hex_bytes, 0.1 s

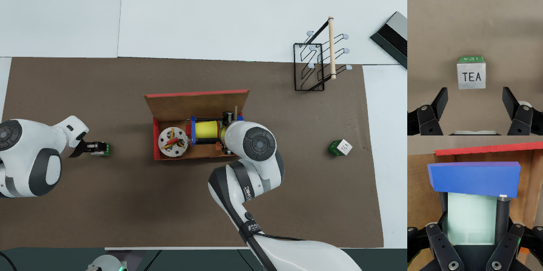R 91 747 128, -9 96 25, 0 25 -97, 75. L -396 779 60, 3 100 -1, 100 -3 5, 80. Camera 882, 2 99 15, 100 -2 0

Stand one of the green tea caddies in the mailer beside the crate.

8008008008008008009B08008008007F480B7FF17E
